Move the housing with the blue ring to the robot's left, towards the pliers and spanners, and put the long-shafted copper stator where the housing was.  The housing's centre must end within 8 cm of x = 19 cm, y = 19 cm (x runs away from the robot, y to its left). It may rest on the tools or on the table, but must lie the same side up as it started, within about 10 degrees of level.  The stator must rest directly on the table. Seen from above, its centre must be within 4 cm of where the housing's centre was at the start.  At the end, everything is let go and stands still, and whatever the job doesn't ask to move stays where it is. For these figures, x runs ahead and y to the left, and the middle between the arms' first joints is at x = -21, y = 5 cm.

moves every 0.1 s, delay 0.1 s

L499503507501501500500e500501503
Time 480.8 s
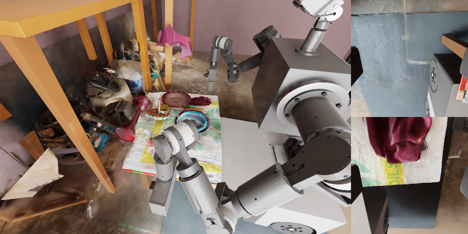C542 R562649500503600500521500598086e601621520 L491648308501600500524500597086e528619282

L495509527502503502500e500503511
L494517554504506504500e502507522
L497523576506508505500e504509532
L502524595508510507500e507510539
L510520611511513509500e510509544
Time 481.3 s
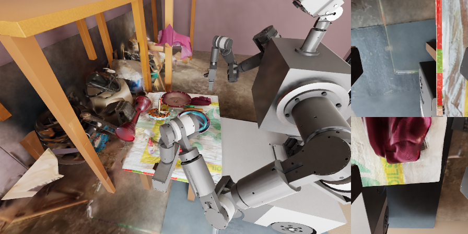C542 R562649500503600500521500598086e601621520 L490656335496600508534494594086e530622292

L519513617513515511500e512507546
L528503618514516511500e514504546
L533493608514515511500e514501542
L533487592513512510500e513499535
L529485571511510508500e511498527
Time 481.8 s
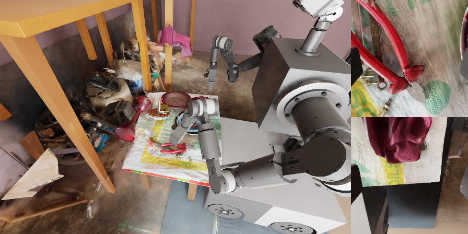C542 R562649500502600500521500598086e601621520 L507659399484591537561480576086e537625314

L518488541507506505500e507499515
L506494515503502503500e502499504
L499498502
L497499500
L497499500
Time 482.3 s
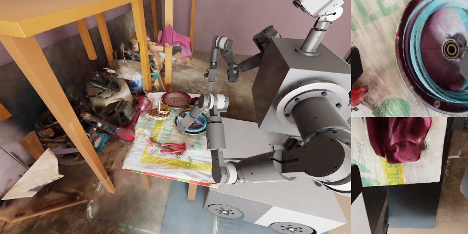C542 R562649500502600500521500598086e601621520 L512657410482588544566478571086e539624321

L497498500
L498498501
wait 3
L499505502500500500474
L498511504500500500474
L498513505500500500491
L499508503
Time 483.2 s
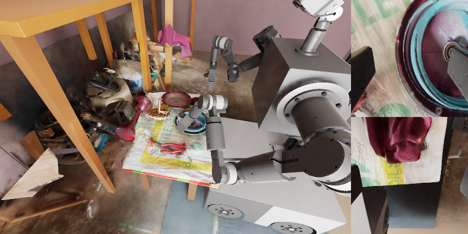C542 R562649500502600500521500598086e601621520 L511659412482588544566477572063e540625320

L499508503
L498511505
L498513506
L499508504
L499508504
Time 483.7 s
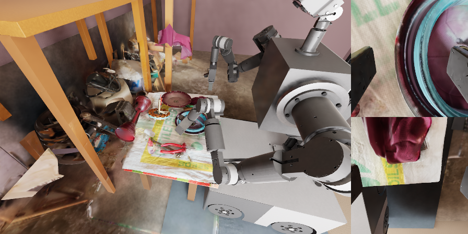C542 R562649500502600500521500598086e601621520 L510665413482588544566478572062e541625320

L498510505
L498512506
L499507504
L499505503
L498507504
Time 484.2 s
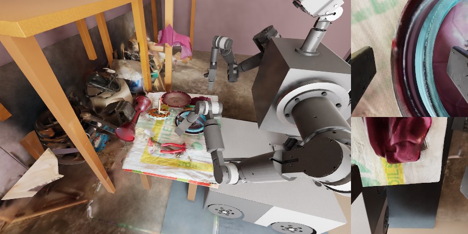C542 R562649500502600500521500598086e601621520 L509670416482588544566478572062e541625321

L499505502500501500460
L500501501500501500460
L500500500500500499462
L500500500500500500462
L500500500500500500462
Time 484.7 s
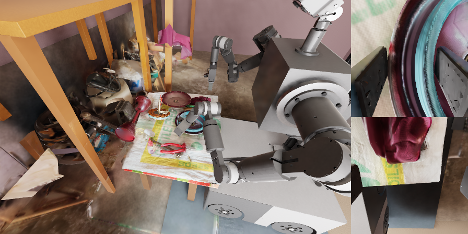C542 R562649500502600500521500598086e601621520 L509671416482588544567478571039e541625321

L500494500
L500488499
L501488499
L500487500
L499485500
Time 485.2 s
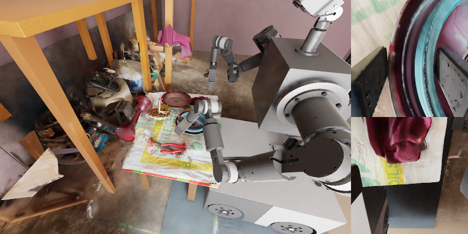C542 R562649500502600500521500598086e601621520 L509668415483589542567479571039e541624322

L499486500
L499486500
L499485499
L500486499
L500486497
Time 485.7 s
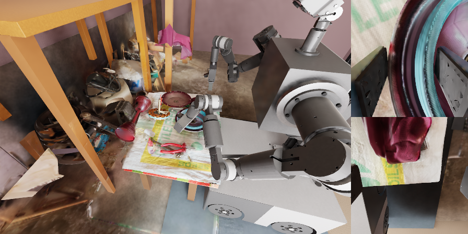C542 R562649500502600500521500598086e601621520 L509661414483589542567479571039e539622323

L499485496
L498486497e490493497
L499493499e492495497
L500497501
hold
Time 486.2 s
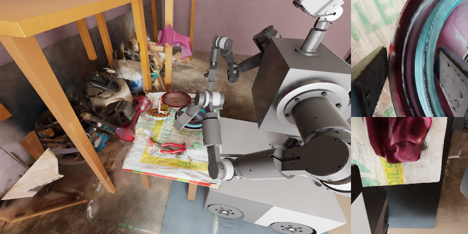C542 R562649500502600500521500598086e601621520 L509656412483589542567479571039e536620322

hold
hold
hold
hold
hold
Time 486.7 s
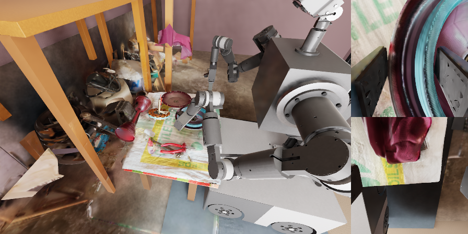C542 R562649500502600500521500598086e601621520 L509656413483589543567479571039e536621321

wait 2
L498501496e500501498
L491504485499501498490e500505491
L484508470499502497490e500508483
L479510457499502496490e501512475
L475511446499503496490e502513471
L473509438500504497490e504513466
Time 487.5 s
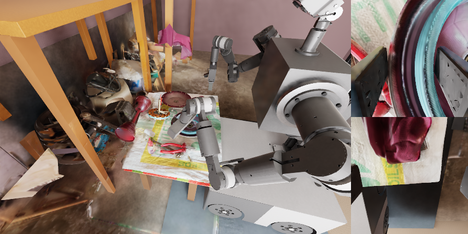C542 R562649500502600500521500598086e601621520 L501659398488590543569476569039e536624314

L473507431500504499490e505512464
L475504429501504501490e507511463
L479502430501504502490e508509465
L482499435500504504490e508507468
L487497443500503505490e508505473
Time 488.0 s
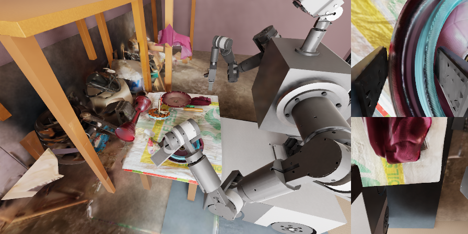C542 R562649500502600500521500598086e601621520 L487660358491589545575477561039e540630295

L492497458500502504490e507503480
L496498474e504501488
L499500491e501500496
hold
hold
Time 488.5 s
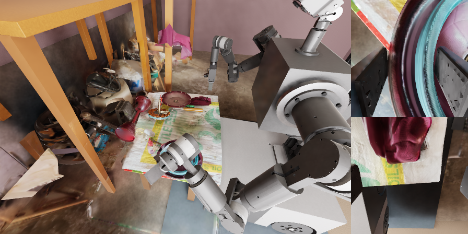C542 R562649500502600500521500598086e601621520 L484659346488588546577479560039e542631288

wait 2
L500506500500501500490
L500512500
L500514499
L500510499
L501509500
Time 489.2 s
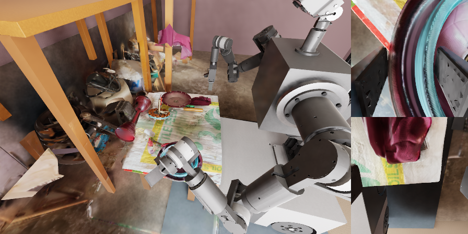C542 R562649500502600500521500598086e601621520 L484664346489588546578479559039e544633287

L500512500
L500514500500501501490
L500509500
L501508499
L500508500e505503505
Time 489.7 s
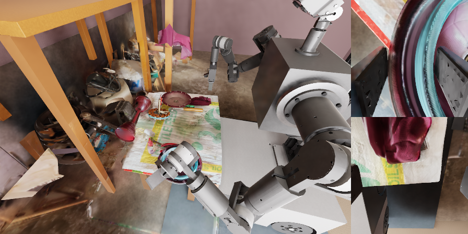C542 R562649500502600500521500598086e601621520 L484669346488588546578480559039e547634286

L500505500500500500522e503502506
L501501500500500500522
L500501500500500500515
L500501499
hold
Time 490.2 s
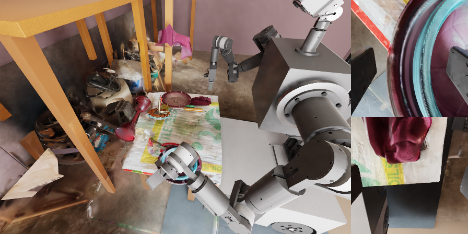C542 R562649500502600500521500598086e601621520 L484670347487587547578479560061e547635287

hold
L501495497
L501489495
L501488494
L501490495
L501490496
L501488496
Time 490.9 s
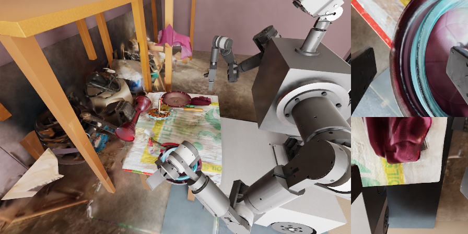C542 R562649500502600500521500598086e601621520 L485664345488587547578479559061e546634287

L501487495
L501490496
L501489497e496498507
L501487498e495497508
L500486499
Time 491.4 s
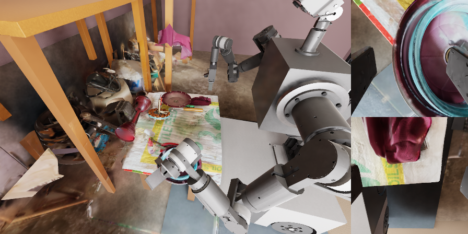C542 R562649500502600500521500598086e601621520 L485658343488588547578479559061e544633288

L500489498
L500495499
hold
hold
hold
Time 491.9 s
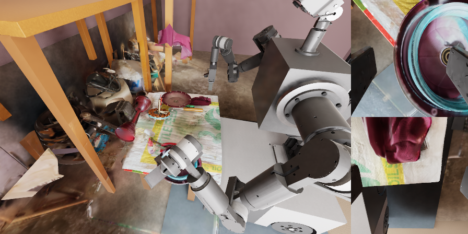C542 R562649500502600500521500598086e601621520 L485655342487588547578480559061e542632289

R498501499500501501500e500500500
R491503497500503503500e500501498
R481506494500506505500e499502496
R472509492501509508500e499503495
R465511490501510510500e499504494
R458512490501511513500e499505492
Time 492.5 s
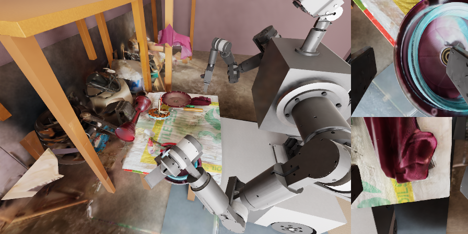C542 R550652497490599501533502594086e601622518 L485655342487588547578480559061e542632289

R451510490501511516500e500506491
R447507489502510518500e499506490
R444504489503509520500e499506489
R442499487503507522500e500507488
R444493485503505523500e500507487
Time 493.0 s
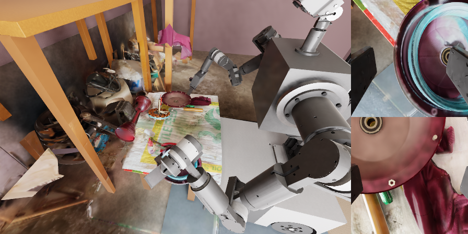C542 R521655492456589510548514587086e601625513 L485655342487588547578480559061e542632289

R446488479503502524500e500507487
R450483473503499524500e500507487
R456479467503496523500e500506486
R463475464503494522500e500506487
R471474461502493520500e501505488
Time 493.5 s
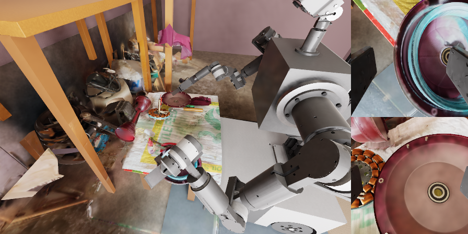C542 R495645477422561512536528589086e601629506 L485655342487588547578480559061e542632289

R478476458502492518500e501505489
R485479460501491515500e501504491
R491483465501492511500e501503493
R495487474501494508500e500502495
R498493484500496505500e501501497
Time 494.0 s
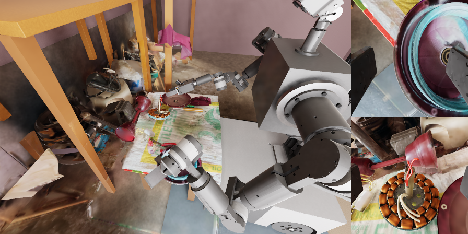C542 R487634458408539501515533593086e601631502 L485655342487588547578480559061e542632289

R500498495e501501499
hold
hold
hold
hold
R500506499500500500460
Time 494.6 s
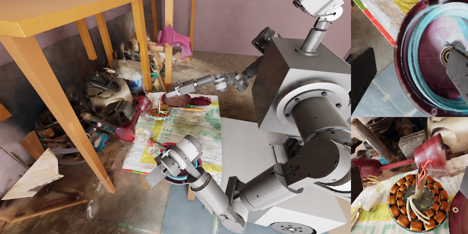C542 R487634456407538500513533593086e602631501 L485655342487588547578480559061e542632289

R500512499500500500460
R501514499500500500482
R501510499500501500495
R499511499
R498513499
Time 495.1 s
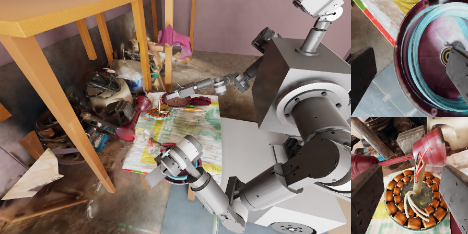C542 R487640456407538501514533593047e604632501 L485655342487588547578480559061e542632289

R498513499
R498510499500500499500
R497510499
R495511499
R495513499
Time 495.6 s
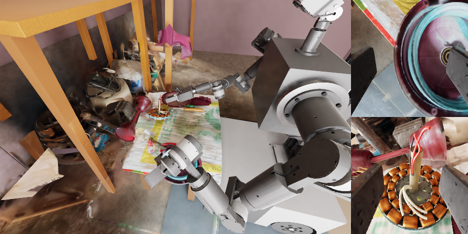C542 R485647456408539501515533593047e604633500 L485655342487588547578480559061e542632289

R496509499
R494509499499500500500
R492510500
R491510500
R493508499
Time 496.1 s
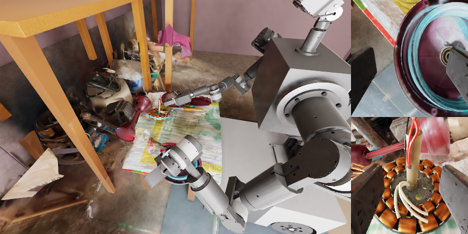C542 R482653455408539501515534593047e604633498 L485655342487588547578480559061e542632289

R492507499500500499500
R490508499
R489507500
R492505500
R491505499
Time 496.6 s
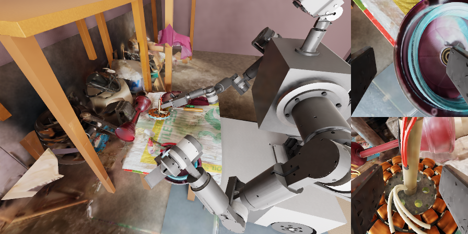C542 R478657455408540501515534593047e601633497 L485655342487588547578480559061e542632289

R489506499499501500500
R488505499
R491504499
R492503500
R491503500
